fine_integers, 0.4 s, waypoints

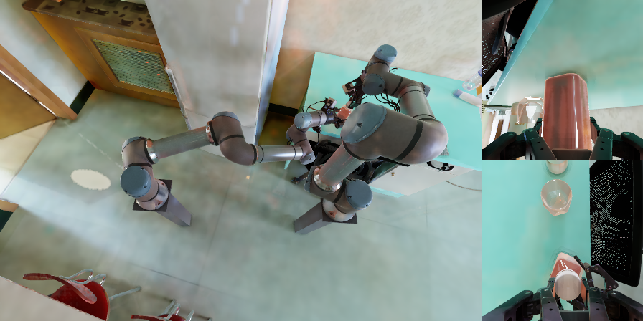R 484 -504 173, 0 0 -100, -97 22 0, 40. L 487 -508 70, 40 -85 -34, 91 42 1, 66. Camera -278 13 1130, 40 1 -92, 6 -100 1
48411,-50380,17346,-19551,24578,40,3958,48659,-50791,7018,10753,16802,-7446,6620

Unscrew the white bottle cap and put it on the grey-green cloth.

48414,-50373,17473,-28356,13532,-1,0,48694,-50770,6979,10745,16792,-7450,2711
